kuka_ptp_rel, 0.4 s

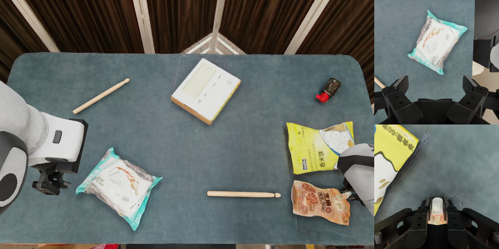R joints -8 19 -28 -146 28 160 -54, 338 -543 22, 0 0 -100, -79 -61 0, 18. L joints 0 -41 -1 -154 -1 113 45, 326 247 299, -2 0 -100, -100 1 2, 85. Camera 212 -16 858, 37 1 -93, 5 -100 1

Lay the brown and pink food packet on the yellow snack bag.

R: PTP_REL {A1 8.08, A2 -10.90, A3 -11.21, A4 -1.55, A5 -16.62, A6 -7.24, A7 11.99}
R: GRIP(0.0)
